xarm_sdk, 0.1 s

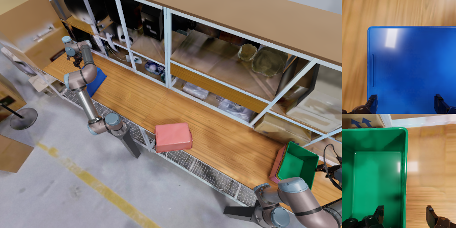R 412 -872 245, 3 8 -100, -5 -100 -8, 68. L 333 1388 191, -3 -7 -100, -99 -14 4, 88. Camera -303 -58 1479, 41 25 -88, 51 -86 0
right.set_servo_cartesian([411.6, -872.0, 245.2, -175.6, -1.6, -3.1])
right.set_gripper_position(663)
left.set_servo_cartesian([332.5, 1388.1, 191.0, 177.7, -3.7, -81.6])
left.set_gripper_position(850)

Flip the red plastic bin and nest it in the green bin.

right.set_servo_cartesian([411.6, -872.1, 245.3, -175.6, -1.6, -3.1])
right.set_gripper_position(670)
left.set_servo_cartesian([260.5, 1462.7, 193.1, 179.9, -0.1, -79.2])
